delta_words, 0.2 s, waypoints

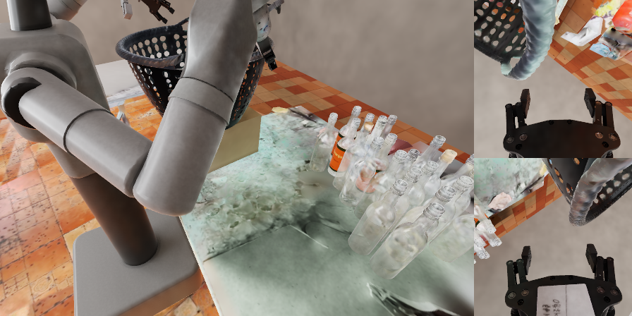R 76 177 645, 24 57 79, -48 -64 61, 70. L -295 170 1141, 74 66 12, -60 57 56, 70. Camera 692, 1 65 76, 100 -2 0

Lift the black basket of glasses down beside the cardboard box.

R left 20 up 10 away 9 tipnear 5 ccw 3 tipright 7 L left 11 up 4 near 31 tipaway 7 cw 3
